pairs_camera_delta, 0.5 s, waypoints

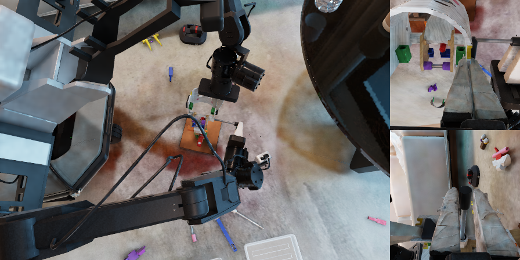R 140 -9 840, 25 -84 47, -1 49 87, 13. L 64 -74 789, -5 48 87, 97 23 -7, 4. Camera 987, 0 -33 -94

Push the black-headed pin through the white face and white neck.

R: position x=-3 y=-2 z=+3 rotation rx=+0.0 ry=-0.9 rz=-0.3 grip=-4 | L: position x=-1 y=+2 z=+1 rotation rx=+0.2 ry=+0.3 rz=-1.0 grip=-4
